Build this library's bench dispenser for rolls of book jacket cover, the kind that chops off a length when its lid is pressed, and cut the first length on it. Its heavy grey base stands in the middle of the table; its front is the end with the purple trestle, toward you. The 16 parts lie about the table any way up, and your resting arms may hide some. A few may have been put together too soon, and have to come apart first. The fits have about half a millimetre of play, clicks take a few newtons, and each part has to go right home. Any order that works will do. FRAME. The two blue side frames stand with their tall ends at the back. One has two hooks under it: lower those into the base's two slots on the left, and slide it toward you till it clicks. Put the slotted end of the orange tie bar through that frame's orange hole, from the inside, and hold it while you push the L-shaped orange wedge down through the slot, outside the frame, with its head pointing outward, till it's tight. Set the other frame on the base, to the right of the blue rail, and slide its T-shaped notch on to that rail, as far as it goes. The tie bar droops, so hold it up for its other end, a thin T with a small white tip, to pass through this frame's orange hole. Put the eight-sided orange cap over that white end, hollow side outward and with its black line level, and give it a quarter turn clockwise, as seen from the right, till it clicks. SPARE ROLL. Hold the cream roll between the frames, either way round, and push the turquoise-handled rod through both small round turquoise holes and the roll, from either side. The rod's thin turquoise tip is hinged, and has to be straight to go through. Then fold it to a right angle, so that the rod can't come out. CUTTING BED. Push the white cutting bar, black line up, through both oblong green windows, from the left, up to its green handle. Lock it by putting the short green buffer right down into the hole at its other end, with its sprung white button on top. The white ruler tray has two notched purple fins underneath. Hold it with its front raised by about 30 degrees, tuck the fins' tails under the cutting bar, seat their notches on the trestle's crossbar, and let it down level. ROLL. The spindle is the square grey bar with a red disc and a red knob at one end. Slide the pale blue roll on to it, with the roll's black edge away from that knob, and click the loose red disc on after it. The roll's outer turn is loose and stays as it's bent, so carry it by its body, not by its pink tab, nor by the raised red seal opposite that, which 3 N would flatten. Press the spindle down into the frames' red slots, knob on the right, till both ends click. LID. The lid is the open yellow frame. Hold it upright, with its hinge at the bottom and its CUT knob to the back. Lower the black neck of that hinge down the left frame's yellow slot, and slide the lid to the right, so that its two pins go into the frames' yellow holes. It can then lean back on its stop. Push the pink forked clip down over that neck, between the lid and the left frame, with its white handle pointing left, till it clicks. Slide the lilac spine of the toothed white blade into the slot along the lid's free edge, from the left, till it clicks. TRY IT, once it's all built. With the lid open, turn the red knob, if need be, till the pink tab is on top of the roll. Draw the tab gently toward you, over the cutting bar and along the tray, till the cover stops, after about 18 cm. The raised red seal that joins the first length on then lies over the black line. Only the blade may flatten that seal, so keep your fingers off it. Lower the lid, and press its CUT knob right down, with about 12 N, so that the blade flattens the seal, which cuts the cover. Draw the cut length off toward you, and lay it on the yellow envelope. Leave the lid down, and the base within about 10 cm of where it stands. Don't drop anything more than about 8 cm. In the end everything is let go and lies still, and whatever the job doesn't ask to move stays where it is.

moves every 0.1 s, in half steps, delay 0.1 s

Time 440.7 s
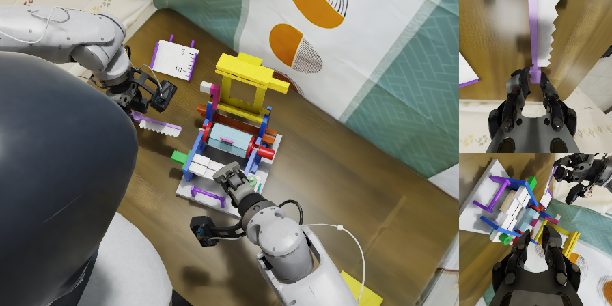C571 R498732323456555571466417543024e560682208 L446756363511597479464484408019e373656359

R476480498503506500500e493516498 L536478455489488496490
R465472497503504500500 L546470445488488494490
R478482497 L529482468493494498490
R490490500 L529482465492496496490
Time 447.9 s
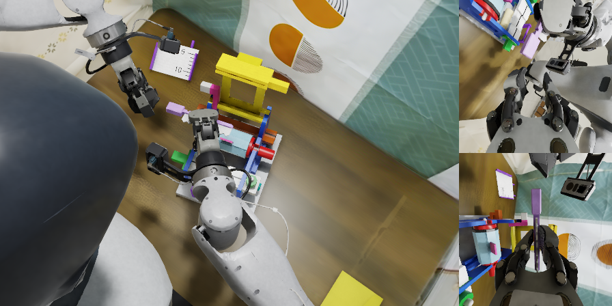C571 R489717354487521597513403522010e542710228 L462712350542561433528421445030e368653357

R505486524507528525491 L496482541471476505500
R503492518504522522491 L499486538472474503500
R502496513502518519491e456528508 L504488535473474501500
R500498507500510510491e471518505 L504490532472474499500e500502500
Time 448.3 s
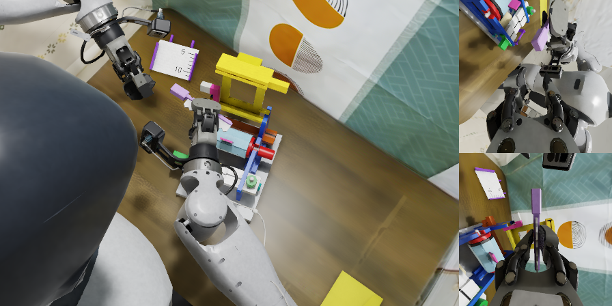C571 R491715358502517598531406516010e534716231 L462709357554547430537412469030e368655357

R497498502 L507492532472474499500e500502500
L510498530476474498500
L517500525475472497500
L519506518476476495500
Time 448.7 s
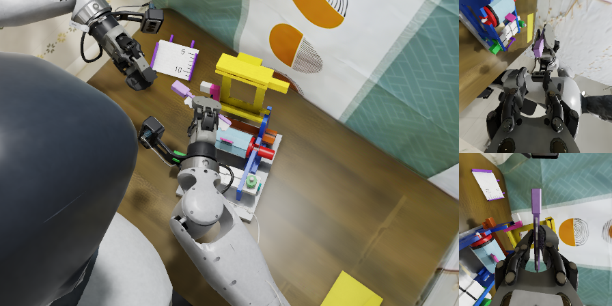C571 R490715358502517598533407515010e532717231 L464707363566534433538408491030e368656357

L520508513484480495500
L518506507488484497500
L512502503490490497500
L511502504492492496500
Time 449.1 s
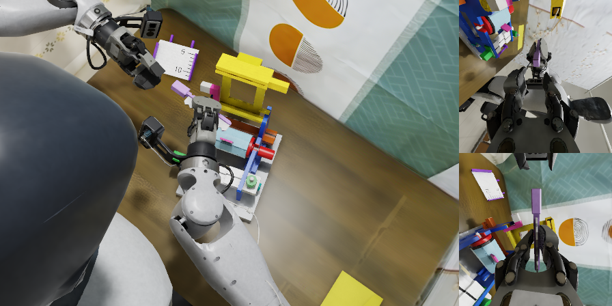C571 R490715358502517599533407515010e532717231 L468709365576524440536407509030e367659356

L512502503492490496500
L514504502493490498500
L513502500495492496500
L508500501498496497500
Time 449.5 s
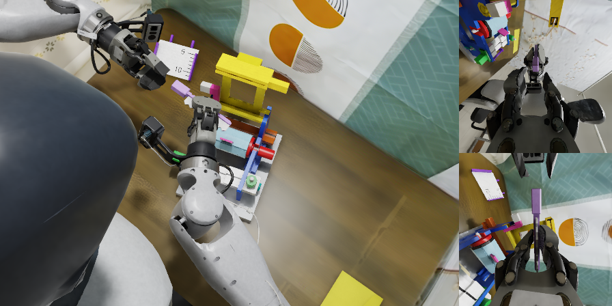C571 R490715358502517599533407515010e532717231 L471709366581519444533407515030e367661356

hold
hold
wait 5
L513504490498498501500
L524506482
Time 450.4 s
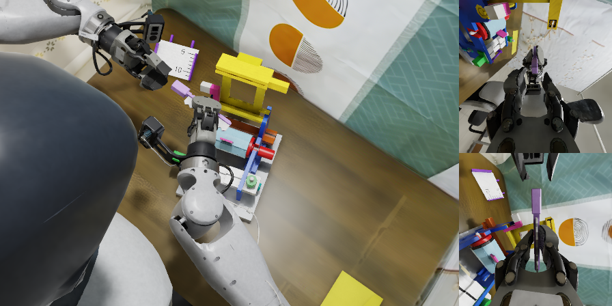C571 R490715358502517599533407515010e532717231 L472710366582519445532407516030e367661356

L519504478
L515504484
L515506486
L515506484
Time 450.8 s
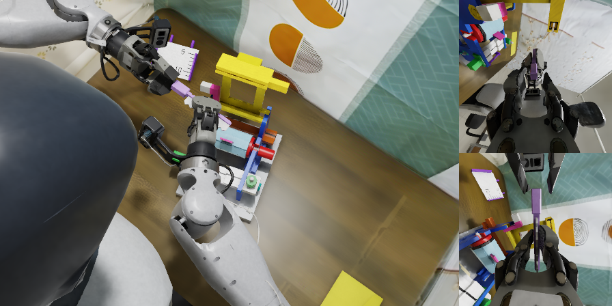C571 R490715358502517599533407515010e532717231 L476710363582518445532407517030e368661356

L513506488
L512506489
L506506491
L506506491
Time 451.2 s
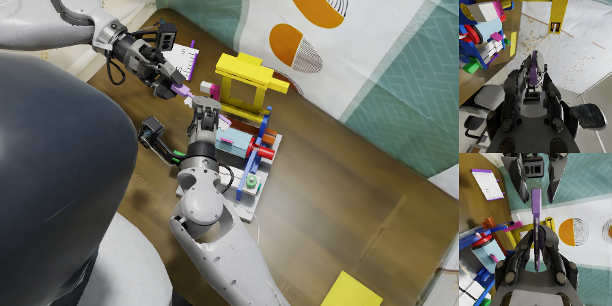C571 R490715358502517599533407515010e532717231 L479710361582518445532407517030e369662357

L508506491
L507504490
L502504493498500501470
L498504497498500501470
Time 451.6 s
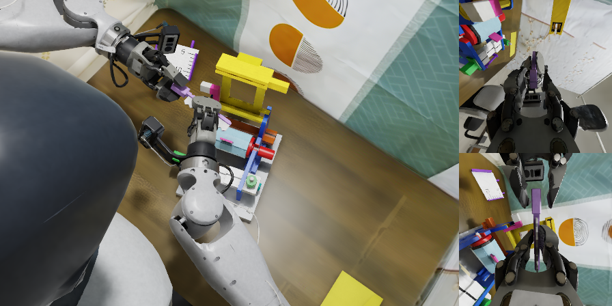C571 R491715358503517599533407515010e532717231 L480711360582518445532407517017e370662357

L499502498498500501483
L499500498500500500486
L499500498500500500486
L499500498500500500486
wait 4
R500500500500500500514
R500500500500500500511
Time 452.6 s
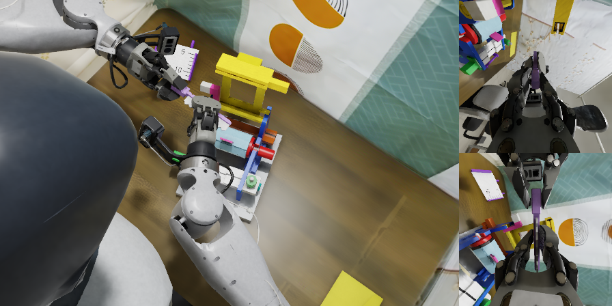C571 R490715358502517599533407515012e532717231 L480711360582518445532407517014e370662357

R500500500500500500508
hold
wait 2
R499496486
R500494470
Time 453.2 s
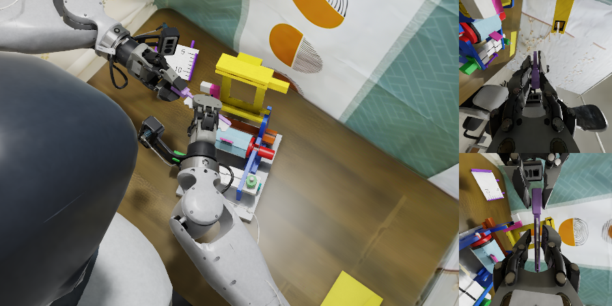C571 R491715358503517598533407515020e532717229 L480711360582518445532407517014e369662357

R497490447
R498488434
R497492457 L490516520499496496490
R499498486 L479530538497492492490
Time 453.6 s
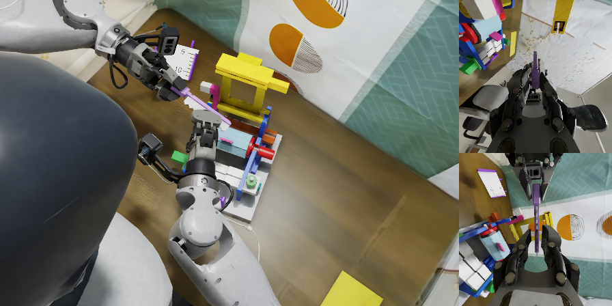C571 R490713348502517598533407516020e534716223 L479712361582516446530406517014e370663357

L469534551497486492490
L468524557497486490490
L466518558496486488490
L469502556497486490490
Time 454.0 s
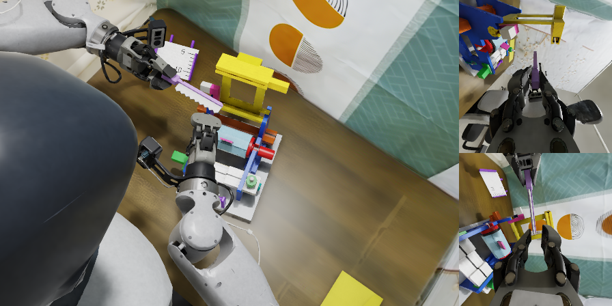C571 R490713347502517598533407515020e535716222 L472717373588509454521405522014e369667356

L472490549497488492490
L475482544498490491490
L479486536500492493490
L488492521499494496490
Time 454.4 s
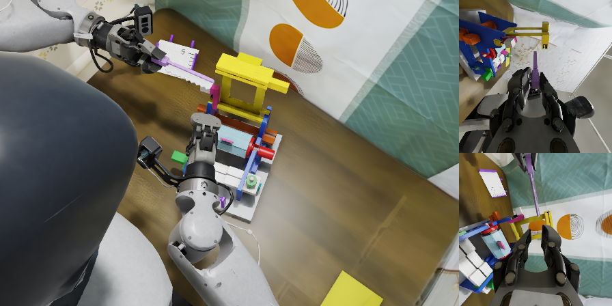C571 R490713347502517599533407515020e535716222 L467714381592503460514404524014e369669355

L494488515498494497490
L495486514498496497490
L498484514499496496490
L498486511
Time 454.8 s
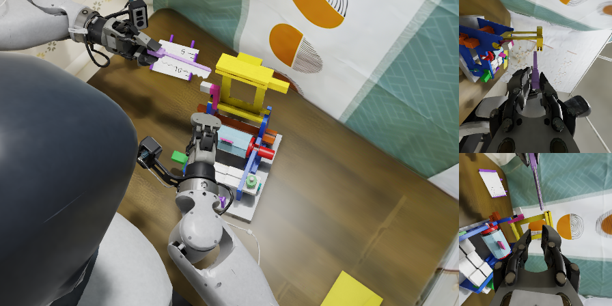C571 R490713347502517599533407515020e535716222 L466712384593501463511404525014e368669355

L497488510499498498490
L499490508
L505492504
L512494499
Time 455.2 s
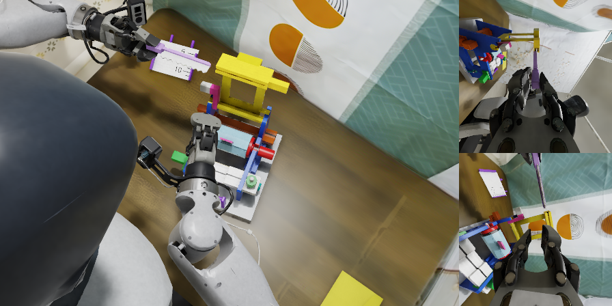C571 R490713347502517599533407515020e535716222 L466711386593500464510404526014e368668355

L512494496
L508496497
L503498498
hold
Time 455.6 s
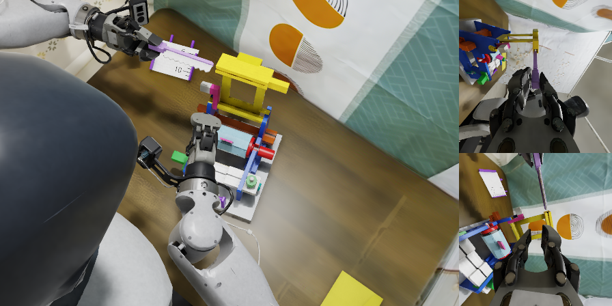C571 R490713347502517599533407515020e535716222 L467710385593500464510404526014e368668355

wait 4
L506498498500498497490
L512500496
L509500496500500497490
L503502498
hold
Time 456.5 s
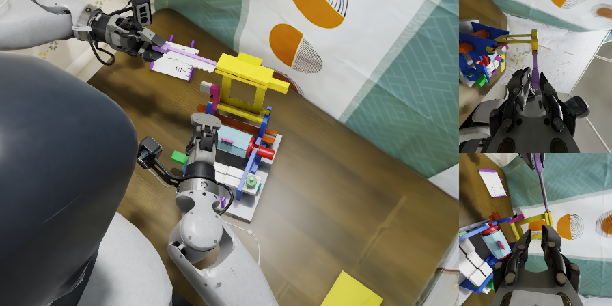C571 R490713347502517599533407515020e535716222 L469710385593498464508404525014e368669355

hold
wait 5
L503498498
L509498496
L511498494
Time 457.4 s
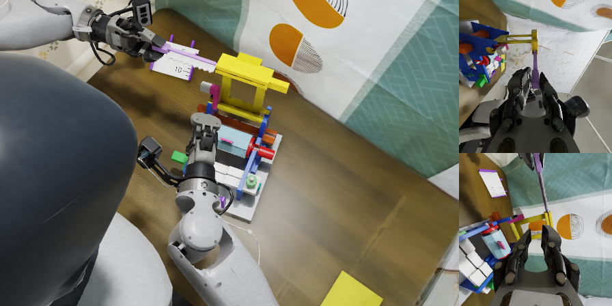C571 R490713347502517599533407515020e535716222 L469710384594498465508404526014e369669355

L511498494
L506498495
L505498496
hold
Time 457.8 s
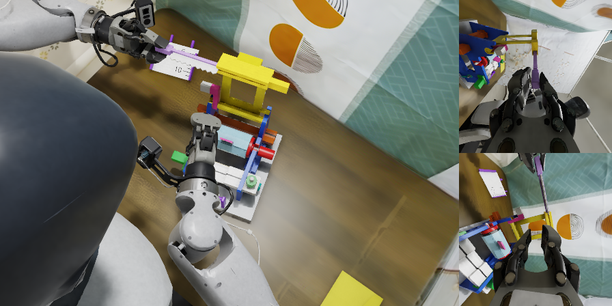C571 R490713347502517599533407515020e535716222 L471710384594498465508404526014e369669355

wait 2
L514500495
L527500489
L534498485
L532498486
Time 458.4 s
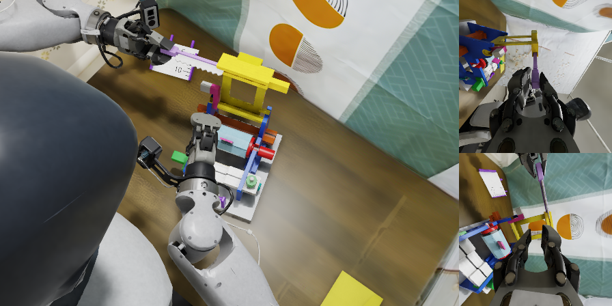C571 R490713347502517599533407515020e535716222 L475710382594498465508404526014e371669356

L532500486
L532500486
L532500486
L534500485
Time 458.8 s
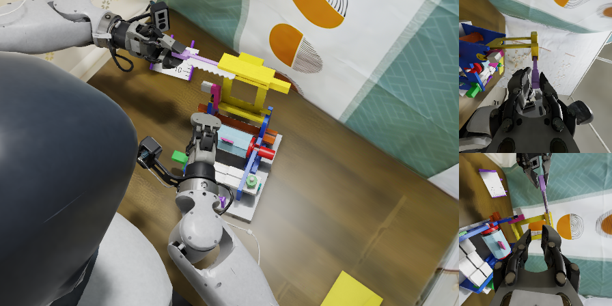C571 R490713347502517599533407515020e535716222 L481710380594498465508404525014e373670356

L537500482
L535502483
L534500482501500502490
L528500484
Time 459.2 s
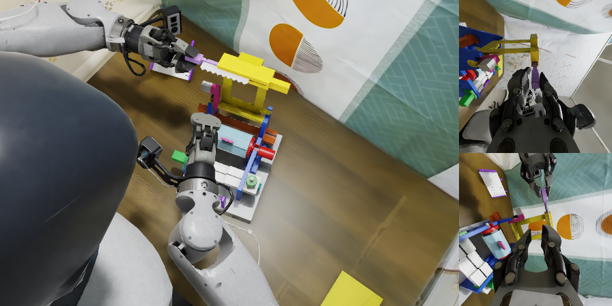C571 R490713347502517599533407515020e535716222 L488710377594499465508403525014e376670357

L517502490
L516502491
L515502494
L514502492
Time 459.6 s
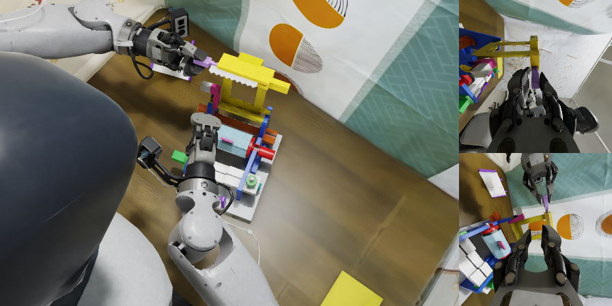C571 R490713347502517599533407515020e535716222 L492710376594499465508403525014e378670358

L514502492
L511502494
L510502493
L511502494
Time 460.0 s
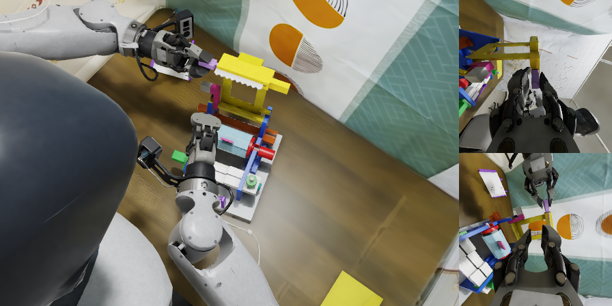C571 R490713347502517599533407515020e535716222 L494710375594499465508403525014e379671358

L511502494
L505502496
hold
hold
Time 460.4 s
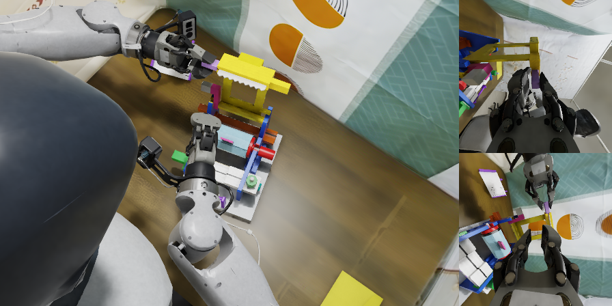C571 R490713347502517599533407515020e535716222 L495710374594499465508403525014e380671358

hold
R512496503497502510500 L502502499500500500515
R525492506496502518500 L502502499500500500515
R540486510493502528500 L493502500500500500512
R549486508491504534500 L485502506
R552484506492506536500 L463504518
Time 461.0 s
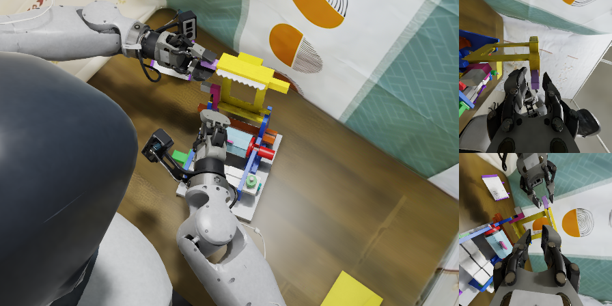C571 R496712349500523597551416520020e536715221 L494710374594499465508403525028e379670358

R547488502492504536500 L447504525502498503500
R543492497491504534500 L451510547511494512500
R542494493491504534500 L464514552516496518500
R540498490492504536500 L479514558521494522500
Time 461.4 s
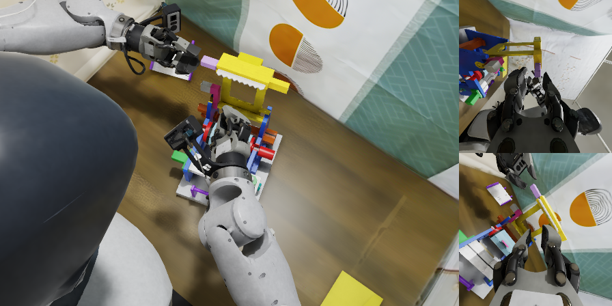C571 R504711348495529596572435524020e537714218 L486712382594508466515403519028e375667358

R539500488492504536500 L487520560527490525500
R535504483491504534500 L489520556528490527487
R534504482491506534500 L487520550525492526487
R532506479489504536500e489502473 L484524545525494526492
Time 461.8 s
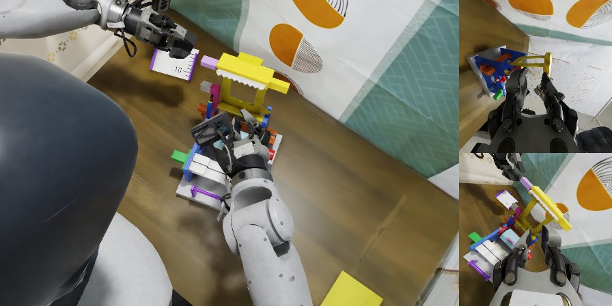C571 R510711345489533594587458525020e537713213 L483717393592532476534406502017e374662358

R529508478489504536500 L481528542526494528500
R530510477491506537500 L479530538526492528500
R529512475491506537500 L478532534527492525500
R529516473489504536500 L477536530525494526500
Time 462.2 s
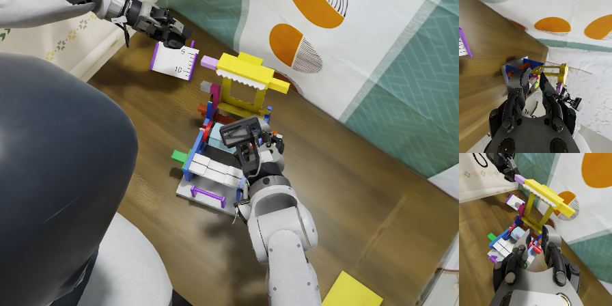C571 R515713340481536591596486525020e536713207 L479724401584554490553416487016e374657359

R528516471489504536500 L476538528525494526500
R526520468489504536500 L475536527525494526500
R523522465489504536500 L473538523525494526500
R521526459489506536500 L473540523525492526500
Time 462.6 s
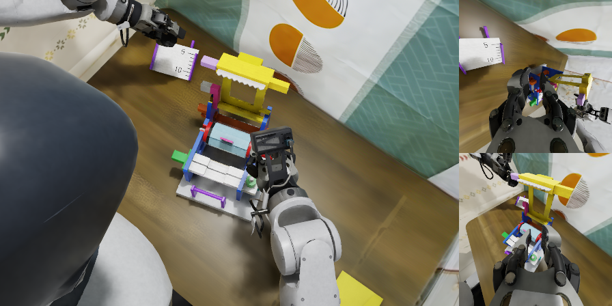C571 R518716334472536589596515524020e534712200 L474733407571570506569432475016e373654359

R519526456489506536500 L473542521525492526500
R514532452489504536500 L472544516525494526500
R511534449489504536500 L472546513523496527500
R509532453490504530500 L468550511523494527500
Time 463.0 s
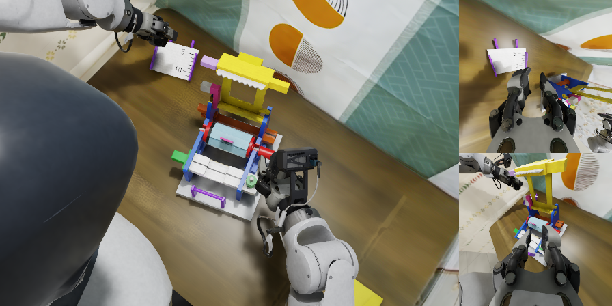C571 R520720324465534588589541519020e531710192 L467742412554581524583454469016e375653359

R507528460493504523500 L467552510525494526500
R504518479495502514500 L464558502523494527500
R504508492 L462562496523494527500
R502500499 L477540493512498516500e506522501
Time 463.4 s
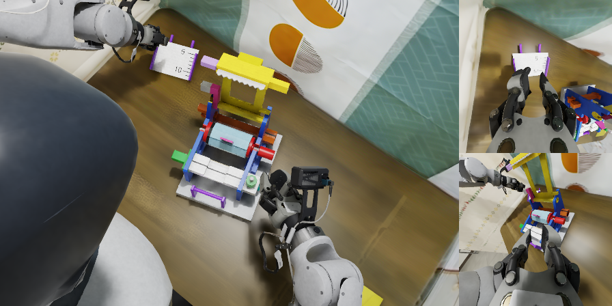C571 R521724319463533587584551516020e529708187 L460752415535583543592478467016e377655360

L480536490507498512500e502522499
L476532498512496513500
L478536491511498514500
L481532492508498511500
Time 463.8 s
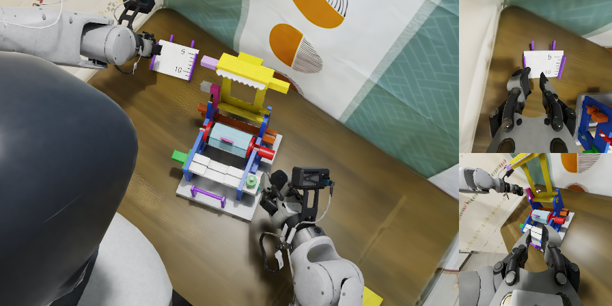C571 R521724319463533587584551516020e529708187 L455759414527582550594489468016e379658360

L489520496504498505500
L490518493504498505500
L489516496505498506500
L491518492502500506500
